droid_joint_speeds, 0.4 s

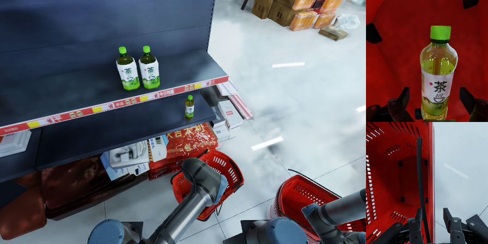R joints -162 -136 -143 17 97 57, 19 -695 435, 13 -10 -99, -77 62 -16, 42. L joints -133 -187 -67 -28 103 26, 362 -141 70, 0 28 -96, -94 -32 -9, 88. Camera -63 72 1517, 63 -3 -78, -2 -100 3

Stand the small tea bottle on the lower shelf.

[0.00, 0.00, 0.00, 0.00, 0.00, 0.00, 0.52, 0.02, -0.11, 0.10, 0.01, -0.01, 0.03, 0.46]
